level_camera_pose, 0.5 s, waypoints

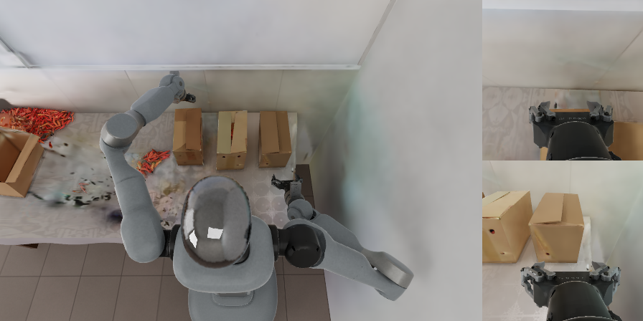R 214 1157 518, -5 57 82, 100 0 6, 102. L -293 1081 900, -1 89 46, 100 -1 4, 82. Camera 1298, 0 89 45, 100 0 0
R553789379495557582600500506102 L427770475499589546600499504082

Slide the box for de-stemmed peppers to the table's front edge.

L425770477497589546600501505082
